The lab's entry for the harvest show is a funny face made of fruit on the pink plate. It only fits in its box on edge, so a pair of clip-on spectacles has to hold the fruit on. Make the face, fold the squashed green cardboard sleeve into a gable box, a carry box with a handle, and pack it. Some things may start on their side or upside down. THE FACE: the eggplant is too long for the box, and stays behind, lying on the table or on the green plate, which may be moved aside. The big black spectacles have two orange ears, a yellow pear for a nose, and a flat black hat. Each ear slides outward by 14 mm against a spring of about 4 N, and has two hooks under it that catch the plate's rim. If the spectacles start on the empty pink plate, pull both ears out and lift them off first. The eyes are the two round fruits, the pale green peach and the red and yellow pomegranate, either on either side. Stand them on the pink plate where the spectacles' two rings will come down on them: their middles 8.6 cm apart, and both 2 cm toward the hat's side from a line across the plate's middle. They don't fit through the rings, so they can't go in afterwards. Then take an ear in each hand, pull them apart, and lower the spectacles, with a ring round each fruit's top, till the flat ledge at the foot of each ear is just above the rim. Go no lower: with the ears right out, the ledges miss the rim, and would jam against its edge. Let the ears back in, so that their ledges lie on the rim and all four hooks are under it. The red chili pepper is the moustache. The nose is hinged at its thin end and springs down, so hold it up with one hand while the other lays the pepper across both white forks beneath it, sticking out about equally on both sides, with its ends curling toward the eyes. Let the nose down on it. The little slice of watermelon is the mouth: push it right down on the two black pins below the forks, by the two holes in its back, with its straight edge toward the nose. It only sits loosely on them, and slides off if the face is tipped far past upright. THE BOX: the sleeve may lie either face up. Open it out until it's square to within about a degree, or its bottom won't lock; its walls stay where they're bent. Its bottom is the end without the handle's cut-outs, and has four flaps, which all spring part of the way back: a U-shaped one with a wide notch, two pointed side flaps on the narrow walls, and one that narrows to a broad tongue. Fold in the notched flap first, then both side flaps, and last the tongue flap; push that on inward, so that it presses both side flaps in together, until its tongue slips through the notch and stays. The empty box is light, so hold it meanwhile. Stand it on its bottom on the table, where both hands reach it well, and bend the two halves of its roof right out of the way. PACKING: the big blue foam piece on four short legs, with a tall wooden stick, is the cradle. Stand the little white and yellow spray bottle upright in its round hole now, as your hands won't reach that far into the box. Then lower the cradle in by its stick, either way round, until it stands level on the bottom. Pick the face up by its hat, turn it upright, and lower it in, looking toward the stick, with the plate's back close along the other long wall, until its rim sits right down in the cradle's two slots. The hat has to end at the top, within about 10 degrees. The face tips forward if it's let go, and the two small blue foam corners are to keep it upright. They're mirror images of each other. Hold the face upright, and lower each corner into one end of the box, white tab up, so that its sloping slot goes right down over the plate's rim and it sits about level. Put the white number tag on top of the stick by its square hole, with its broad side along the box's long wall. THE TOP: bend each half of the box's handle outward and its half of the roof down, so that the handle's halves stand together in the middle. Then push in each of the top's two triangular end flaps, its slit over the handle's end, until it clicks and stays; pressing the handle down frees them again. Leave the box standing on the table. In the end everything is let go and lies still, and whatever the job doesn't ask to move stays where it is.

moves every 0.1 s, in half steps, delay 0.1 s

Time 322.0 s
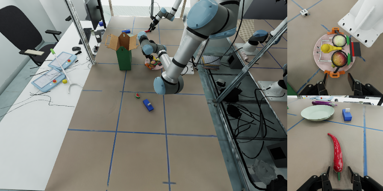C556 R527747706442580484473500596053 L521719510525595520565499424061

R495504497500500502460
R495502497
R495502497500500502460
R497502496498500500472
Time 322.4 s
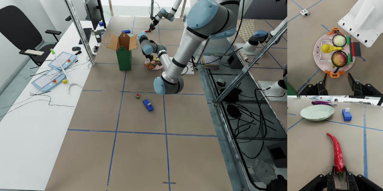C556 R526747706442580484473500596027 L521719510525595520565499424061

R497500496498500500476
R497500494498500500476
R497500494498500500476
R497500496
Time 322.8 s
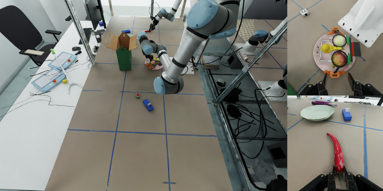C556 R526747706442580484473500596026 L521719510525595520565499424061

R497500496
R497500496
R497500496
R497466496
R497430496
R499398496
R500376502
R502398502
R502428502
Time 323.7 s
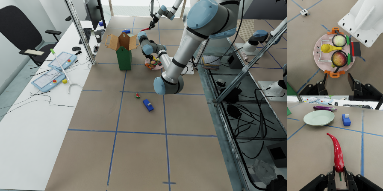C556 R526737706442580483473501596026 L521719510525595520565499424061

R502458502
R502478500
R500490502
R500496502
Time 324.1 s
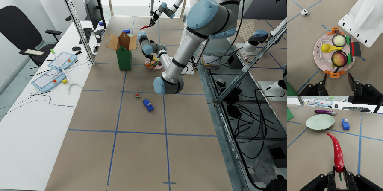C556 R526730705442579483473501596026 L521719510525595520565499424061

hold
hold
hold
L503500510494486499500
L506500517486474500500
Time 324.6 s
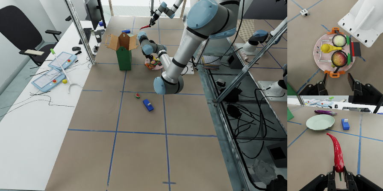C556 R526730706442579483473501596026 L521719510525595520565499424061

L510500527480460499500
L513498533475452497500
L513498537473446498500
L513498539473444496500
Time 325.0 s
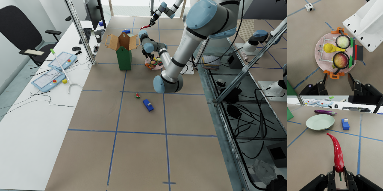C556 R526730706442580483473500596026 L522719513523596516575493434061

L513500539473442496500
L513500539473442496500
L515498538473442498500
L515498538474442500500
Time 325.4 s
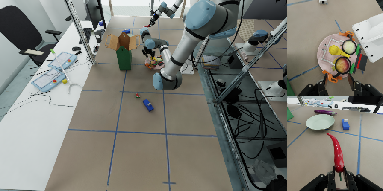C556 R526730706442580483473500596026 L524719517521597511588486455061

L515498538474442502500
L513498539474442502500
L513500539474442504500
L513500539474442504500
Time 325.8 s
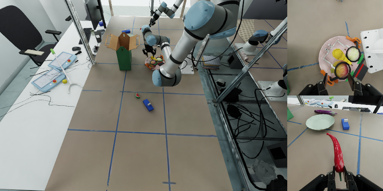C556 R526730706442580483473500596026 L525719522519598505596482479061

L513500539474442504500
L513498539474442504500
L510498531480456503500
L510498529482458504500
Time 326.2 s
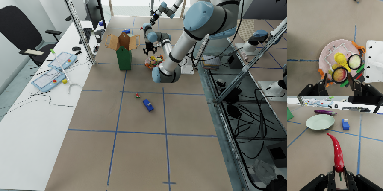C556 R526730706442580483473500596026 L527719526517598499598483505061

L510498527482460504500
L509500525485462506500
L509500525485464506500
L509500523487466506500
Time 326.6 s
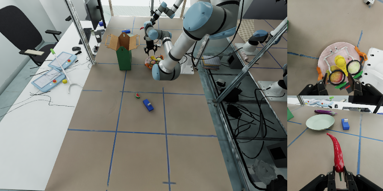C556 R526730706442580483473500596025 L528718529516599494596486523061

L509498521487468506500
L507498519489470506500
L507498519489472506500
L506500517491476505500
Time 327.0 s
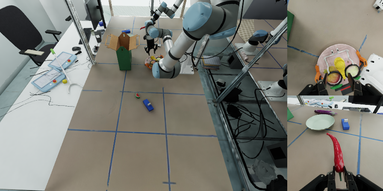C556 R526730706442580483473500596025 L529718532515598491592490537061

L506500515490478503500
L506500515492480503500
L506500513492482503500
L504498514494482503500
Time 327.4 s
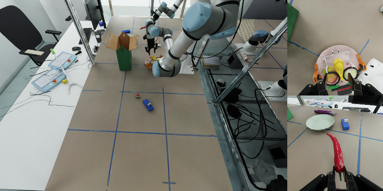C556 R526730706442580483473500596025 L529718533514598488589493546061

L504498512494486503500
L503498510494486503504
L503500510494488503500
L503500510496488503500
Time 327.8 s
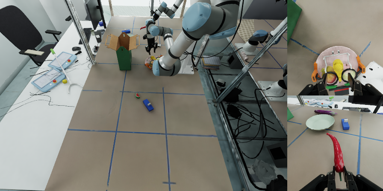C556 R526730706442580483473500596025 L530718535514598487585495552061

L503500510496488503500
L503500510496488503500
L503498510496488503500
L503498510494488503500
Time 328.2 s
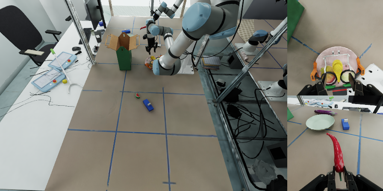C556 R526730706442580483473500596025 L530718535513598486583497556065

L503498510494488503500
L503500510494488503500
L503500508496488501500
L503500506496492501500
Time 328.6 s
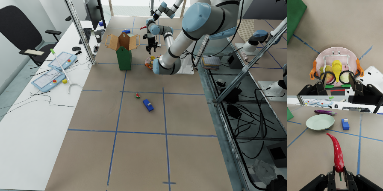C556 R526730706442580483473500596025 L530718536513598484580499560065

L503500506498494500500
L503498504
L503498504
hold
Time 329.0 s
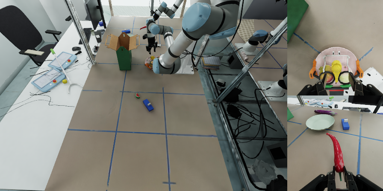C556 R526730706442580483473500596025 L530718537513598483578500562065

hold
L502512502
L502524500
L502536498
L501544496
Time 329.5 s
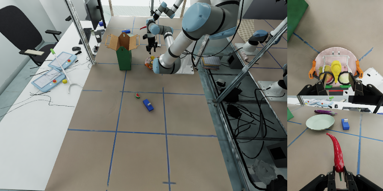C556 R526730706442580483473500596025 L531719537513598484578500563065

L501550492
L501552492
L501552492500502500500
L501540494
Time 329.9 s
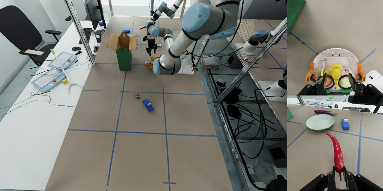C556 R526730706442580483473500596026 L531724537513598484578500563065

L501540494
L503542492
L503538492
L503534492
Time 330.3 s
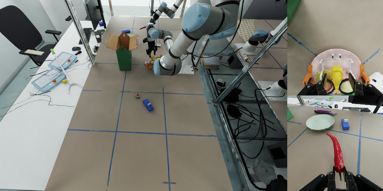C556 R526730706442580483473500596026 L531729536513598484578500562065

L503526494
L501518496500500500460
L501512496500500500460
L499508496500500500460
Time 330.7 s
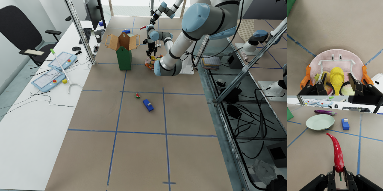C556 R526730706442580483473500596026 L532732536513598484578500562065

L499506496
L499504496500500500460
L500504498500500500460
L500504498498500500460
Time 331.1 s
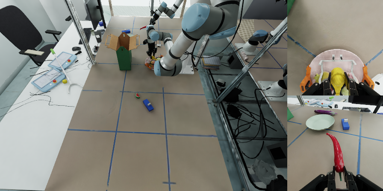C556 R526730706442580483473500596026 L531733536513598484578500562041

L500504498498500500460
L500504498
L499504496
L499504496
L499504496
L499496496512500511490
L500486498523500519490
L500478498534500528490
L500470498543500532490
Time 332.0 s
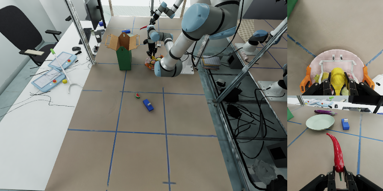C556 R526730706442580483473500596026 L531732536510599487578500562041

L499466496545500536490
L501464496548500538490
L503464494548500538490
L505464491550500540490
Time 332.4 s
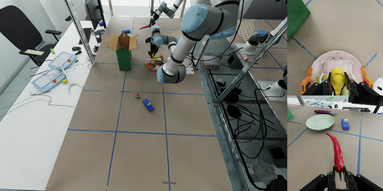C556 R526730706442580483473500596026 L532728536493599508579500562041

L507464489550500540490
L506464487550500540490
L508464487550500538490
L510464484550500538490
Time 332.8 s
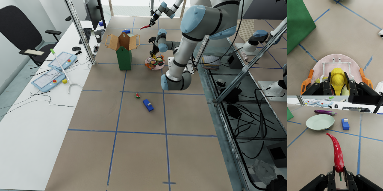C556 R526730706442580483473500596026 L532725535479594526579500562041

L508472487536500529490
L507480489525498519490
L503488492514498510490
L501494496507498505490
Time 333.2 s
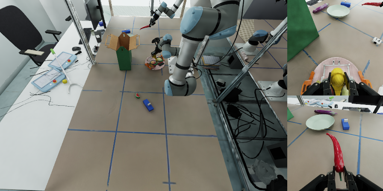C556 R526730706442580483473500596026 L533722533468586541579500562041

L500496498
hold
hold
hold
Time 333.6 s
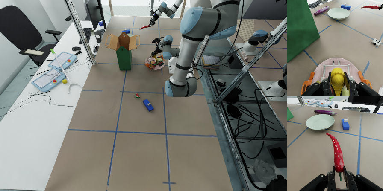C556 R526730706442580483473500596025 L533721533466584542578500562041

hold
R504472467500496500490
R507446434500494498490
R509420406500490498490
R513404387498488498490
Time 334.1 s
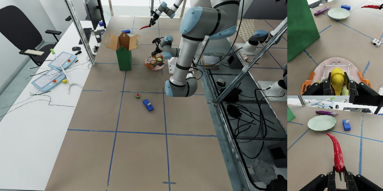C556 R526728702442580482472501596025 L533721533466584542578500562041

R513396377498488498490
R515392373498488498490
R511416404498490498490
R509442434500494498490
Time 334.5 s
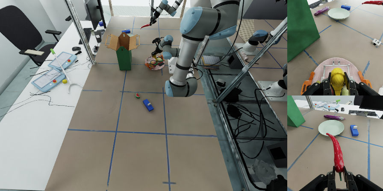C556 R527716688444580479467502594025 L533721533466584542578500562041

R505466463
R504482483
R503492494
R502496498
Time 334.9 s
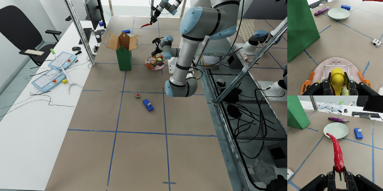C556 R528710682445580477465502594025 L533721533466584542578500562041

hold
hold
R497504492
R483518466
R463538422
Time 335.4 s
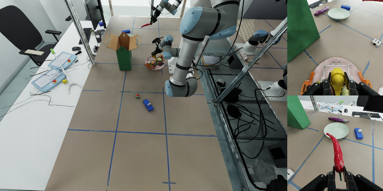C556 R528710681445580478465502594025 L533721533466584542578500562041

R443562366500498500490
R433582305
R435594248500496500490
R451576289
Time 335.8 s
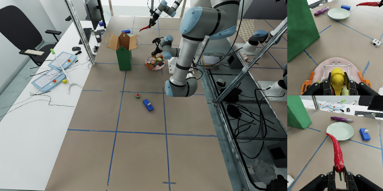C556 R521718664445580477464502593025 L533721533466584542578500562041

R468576252500496500490
R489570217500494500490
R498552268
R522546231
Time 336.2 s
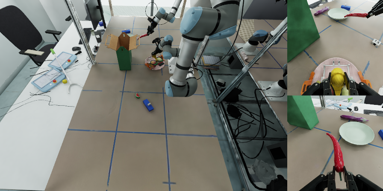C556 R517728633446581476462502593025 L533721533466584542578500562041

R523530301
R544524264498496500490
R567512238496494501490
R559506286
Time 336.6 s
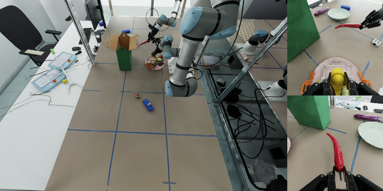C556 R520732610446581476461502592025 L533721533466584542578500562041

R577494269496494501490
R590482274496496501490
R597472279496496501490
R594466303
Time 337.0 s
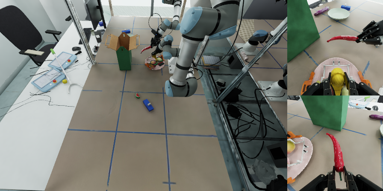C556 R529732582446580473459503591025 L533721533466584542578500562041

R576468348
R553476400
R533484443
R516492472
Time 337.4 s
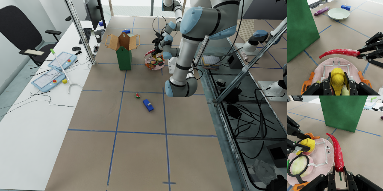C556 R539728561447580472458504591025 L533721533466584542578500562041

R508496487
R503498494
R501498496
hold
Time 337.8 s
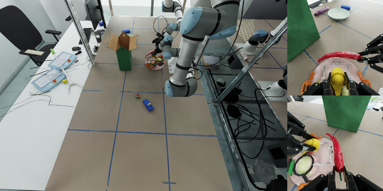C556 R540728559447580472458504591025 L533721533466584542578500562041

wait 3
R503500490
R507502477500498500490
R510502466
R513504460502498502490
R512506458
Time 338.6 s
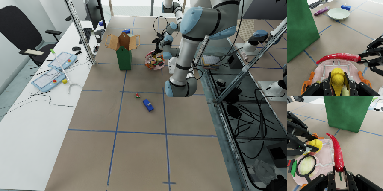C556 R540727557447580471458504591025 L533721533466584542578500562041

R514506456505498503490
R514508456
R511506464
R512516470
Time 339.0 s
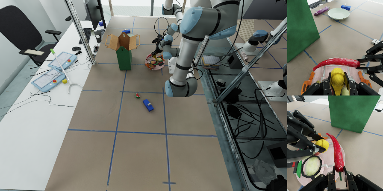C556 R542728551446579472457503590025 L533721533466584542578500562041

R513524474
R513532478
R511534480
R508536487
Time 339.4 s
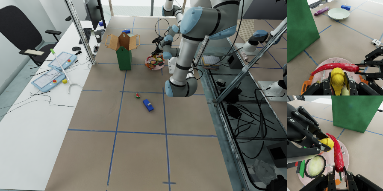C556 R544730548446579472457502590025 L533721533466584542578500562041

R505538491
R503530495
R502522498
R500514500
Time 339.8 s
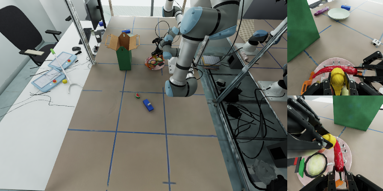C556 R544734547446579472457502590025 L533721533466584542578500562040

R500508500
R500504502500500502514
R500502502500500502512
R500500502500500500513
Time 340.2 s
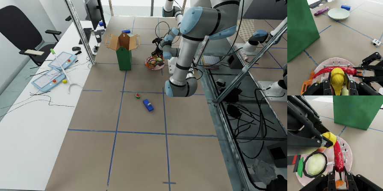C556 R544735547446579472457502590025 L533721533466584542578500562040

R500500500500500500512
R500500502502500500512
hold
hold
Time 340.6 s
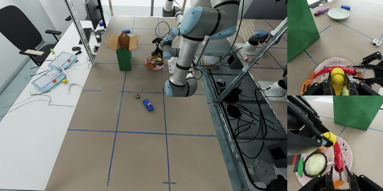C556 R544735547445579472457502590037 L533721533466584542578500562040

hold
hold
hold
hold
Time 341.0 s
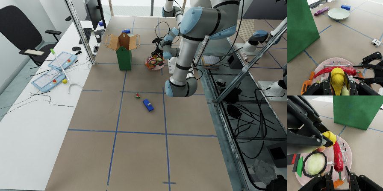C556 R544735547445579473457501590037 L533721533466584542578500562040

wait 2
R506490503
R513482506
R519474509
R522468513
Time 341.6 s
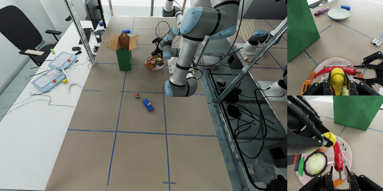C556 R545734547446579473457501590037 L533721533466584542578500562040

R524464513
R526462515 L500502500495500497490
R526462515 L498506502491500493490
R526462515 L498508502486502490490
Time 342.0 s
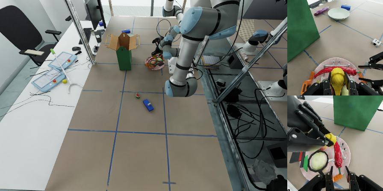C556 R548730548446579473457501590037 L533721533466584542578500562040

R526462515 L497508505484500486490
R526462515 L495510505482500484490
R520470511 L493514507473500479490
R513480508 L493520509466500472490
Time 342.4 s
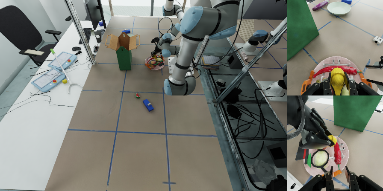C556 R551725550446579473457501590037 L533722533471589536578500562040

R509490505 L493524509459500467490
R505496503 L493528509455500464490
L493528509452500462490
L495528507452500462490
